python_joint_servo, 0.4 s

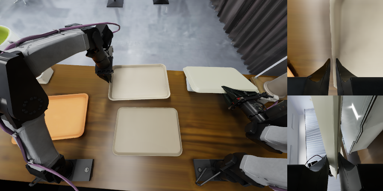R joints -38 89 13 61 -50 81, 316 -364 112, 96 22 -18, -18 2 -98, 14. L joints -18 123 103 -61 -2 -20, 395 175 69, 16 -2 -99, 4 -100 3, 9. Camera 56 2 552, 46 0 -89, 0 -100 0
right.servo_j([-0.667, 1.553, 0.220, 1.060, -0.869, 1.421])
right.gripper.move(0.014)
left.servo_j([-0.317, 2.143, 1.794, -1.068, -0.028, -0.349])
left.gripper.move(0.009)

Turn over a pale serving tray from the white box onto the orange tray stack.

right.servo_j([-0.636, 1.315, 0.308, 0.941, -0.848, 1.552])
right.gripper.move(0.000)
left.servo_j([-0.336, 2.210, 1.765, -0.986, -0.052, -0.382])
left.gripper.move(0.000)
